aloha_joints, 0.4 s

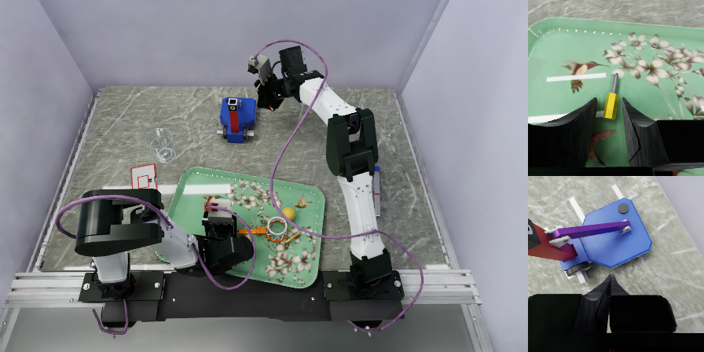R joints 17 137 121 -28 -33 -29, 549 -40 115, 39 71 -59, 88 -48 1, 0. L joints -81 105 27 27 -71 -50, 196 61 23, 96 -4 -26, -4 -100 -1, 33. Camera -197 -38 878, 53 -2 -85, -1 -100 1
[-1.420, 1.826, 0.469, 0.463, -1.238, -0.867, 0.38, 0.302, 2.400, 2.107, -0.483, -0.580, -0.504, 0.00]

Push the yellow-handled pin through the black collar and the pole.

[-1.419, 1.819, 0.464, 0.482, -1.216, -0.858, 0.38, 0.302, 2.400, 2.107, -0.483, -0.580, -0.504, 0.00]
